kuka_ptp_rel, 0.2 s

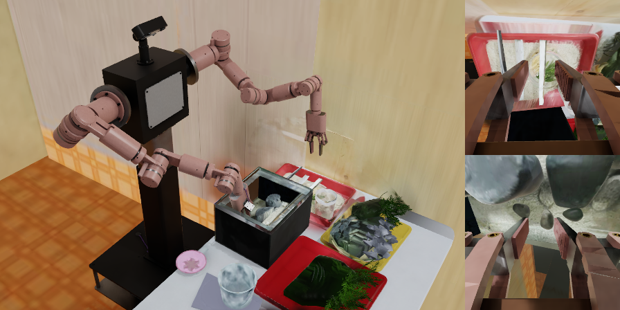R joints -41 111 109 -33 -1 73 17, 437 -8 64, -1 32 -95, -5 -95 -32, 34. L joints 11 101 -119 -48 26 113 -93, 551 393 211, 12 -1 -99, 99 -2 12, 34. Camera 1201 -1240 1365, -46 69 -56, 83 56 0

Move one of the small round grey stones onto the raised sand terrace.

R: PTP_REL {A1 0.32, A2 -0.17, A3 0.35, A4 3.70, A5 -0.64, A6 -3.46, A7 -0.06}
